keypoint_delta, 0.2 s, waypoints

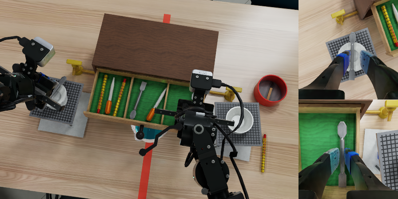R 101 789 237, 9 87 48, 98 0 -17, 7. L -214 719 275, 27 86 42, 84 0 -54, 14. Camera 899, 0 95 31, 100 0 0

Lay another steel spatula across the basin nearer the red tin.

R501473501506499501493499503 L500500500496500503503500498
